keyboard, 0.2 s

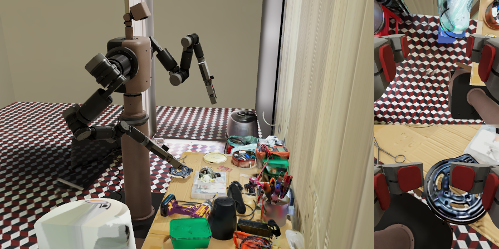R -36 875 1725, 66 68 31, 43 0 -90, 9. L 176 627 2184, 32 95 -4, -11 0 -99, 106. Camera 915, 0 34 94, 100 0 0

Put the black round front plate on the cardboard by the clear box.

R> a1 f11 x9
